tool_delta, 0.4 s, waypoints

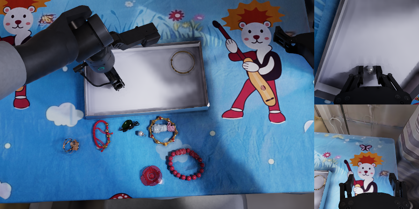R 287 692 369, -10 56 82, 99 -3 15, 72. L -104 890 331, 9 99 6, 52 0 -86, 24. Camera 906, 0 96 29, 100 0 0

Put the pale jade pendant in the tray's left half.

L505499453500500500501
